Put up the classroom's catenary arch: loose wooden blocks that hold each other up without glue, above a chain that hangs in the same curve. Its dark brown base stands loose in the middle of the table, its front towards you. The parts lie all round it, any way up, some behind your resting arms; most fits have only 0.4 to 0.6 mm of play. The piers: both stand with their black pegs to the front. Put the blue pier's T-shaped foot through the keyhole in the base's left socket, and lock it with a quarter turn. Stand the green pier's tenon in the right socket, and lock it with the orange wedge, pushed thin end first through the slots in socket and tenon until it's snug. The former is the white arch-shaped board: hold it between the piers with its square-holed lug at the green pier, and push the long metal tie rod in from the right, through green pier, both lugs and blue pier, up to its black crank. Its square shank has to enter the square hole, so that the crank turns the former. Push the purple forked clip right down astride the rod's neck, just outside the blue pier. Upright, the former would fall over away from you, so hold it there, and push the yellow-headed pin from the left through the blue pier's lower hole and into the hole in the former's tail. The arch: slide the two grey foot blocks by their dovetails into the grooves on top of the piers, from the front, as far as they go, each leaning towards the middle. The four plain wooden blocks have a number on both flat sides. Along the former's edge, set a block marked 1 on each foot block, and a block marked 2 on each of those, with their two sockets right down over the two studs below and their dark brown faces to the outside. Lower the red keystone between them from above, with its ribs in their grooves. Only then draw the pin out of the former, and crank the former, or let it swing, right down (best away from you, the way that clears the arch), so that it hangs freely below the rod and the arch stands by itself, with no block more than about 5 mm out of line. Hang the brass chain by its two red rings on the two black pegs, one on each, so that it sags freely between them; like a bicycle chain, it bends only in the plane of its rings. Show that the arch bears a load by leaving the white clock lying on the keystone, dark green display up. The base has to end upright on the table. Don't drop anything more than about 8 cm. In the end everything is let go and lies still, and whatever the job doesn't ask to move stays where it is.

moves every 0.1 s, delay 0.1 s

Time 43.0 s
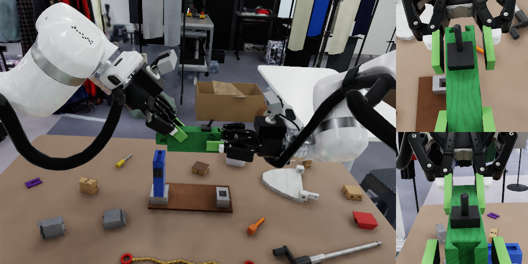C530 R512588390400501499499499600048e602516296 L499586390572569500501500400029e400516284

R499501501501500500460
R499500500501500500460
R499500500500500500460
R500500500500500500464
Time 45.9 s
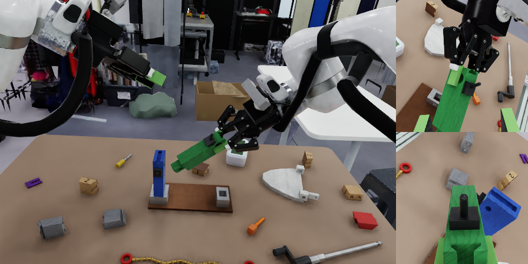C530 R518597397419555479452459578029e600518302 L484557393583552518544459420060e386518269

R506506506510490487490 L476510495494489496500
R506505505510490487490 L475512494494490496500
R506505506510490487490 L475513494494491497500
R506503506509490487490 L476513494494491497500
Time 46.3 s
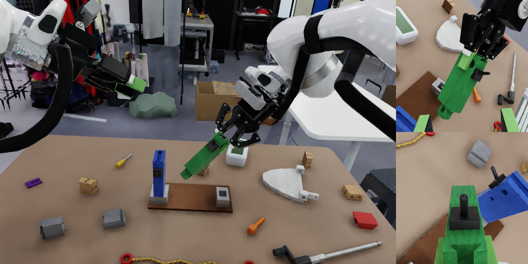C530 R520599399434572478434459563029e598518303 L473561391583550526552449432060e382520261

R506504505509490486490 L476512496494491497500
R507503505509490486490 L478511495495492497500
R507502504509490487490 L478512495495493497500
R507502506509490487490 L480510496496493498500
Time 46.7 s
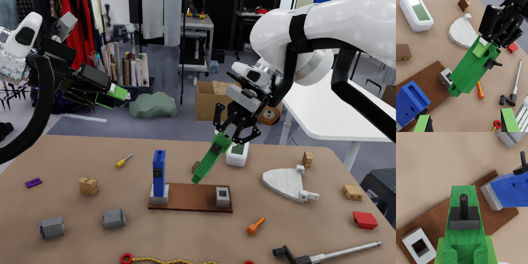C530 R523600401453586480418466546029e596519304 L463567389581548532557441443060e379523254

R508503506509489487490 L482509496496493498500
R507503505509488487490 L486507496497495498500
R507503505509489488490 L488507497498496499500
R508504505509489487490 L489506498498496499500
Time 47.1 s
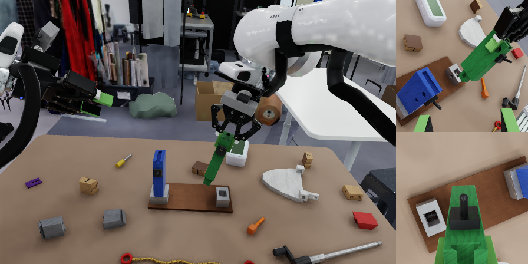C530 R525601403473595486407477527029e594519304 L456570388580548536560437451060e378525249

R507505506509488487490 L490505498498496499500
R507507506509488487490 L492504497498497499500
R507509506509489488490 L493503498498497499500
R505512504506493493490 L496501499
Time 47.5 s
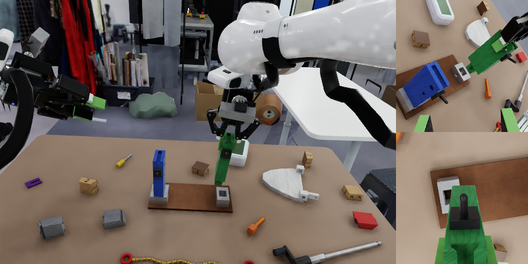C530 R528603404492600495401493508029e593519304 L452572387579548539561434456060e377526247

R502513502502497497490 L498501499
R503511502
R502509502501499499490 L499500500
R501507501502499499490
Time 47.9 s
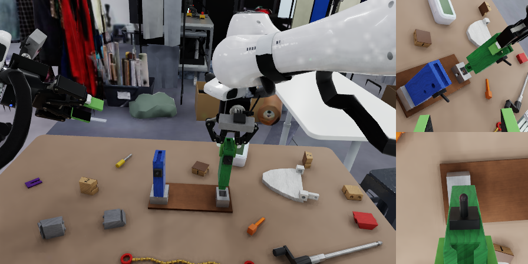C530 R529608405497600498400497504029e592519304 L452573387579548539562434458060e377526246

R501507501 L498500500
R502507501501499499490
R502507501501499498490
R501505501
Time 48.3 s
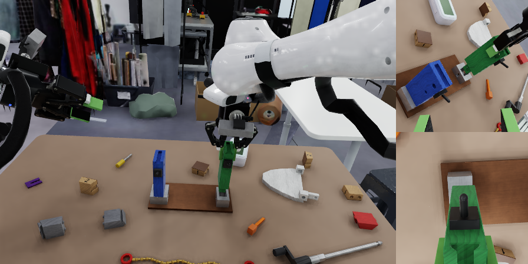C530 R529611405498600500400498502029e592520304 L451573387578548540562434458060e377526246

hold
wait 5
R501502499
R501505499
R501506499
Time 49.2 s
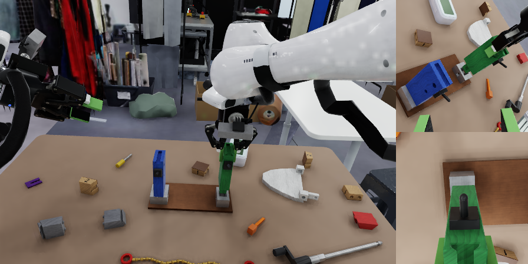C530 R529612405500600500400500502029e591520304 L451573387578548540562434458060e377526246

R500505500
R500503500
R500504500
R500505500
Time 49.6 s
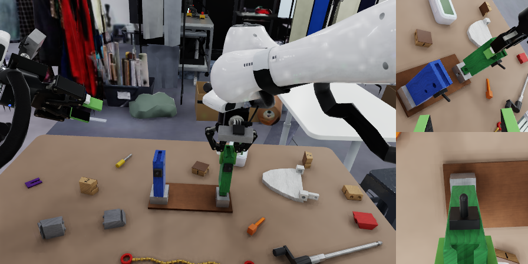C530 R530614405500600500400500502029e591520304 L451573387578548540562434458060e377526246

R499506500
R499503501
R500501501
hold
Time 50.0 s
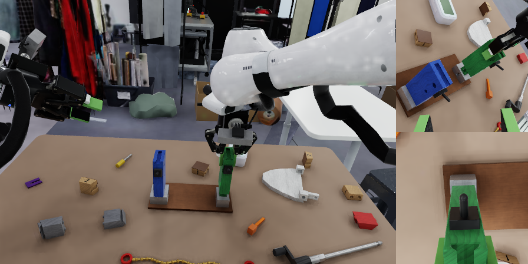C530 R530615405500600500400500502029e591520305 L451573387578548540562434458060e377526246

hold
R500504500
R500507500
R499510500
R499509500
R500505500
R500504500
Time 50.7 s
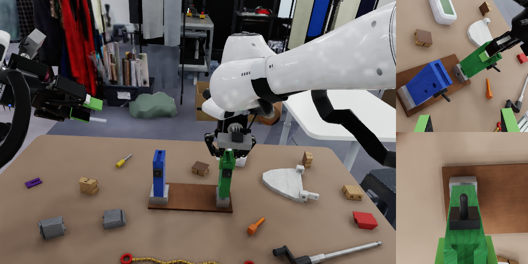C530 R530618405500600500400500502029e591520306 L451573387578548540562434458060e377526246

R500505500
R500507500
R499507500
R499504500
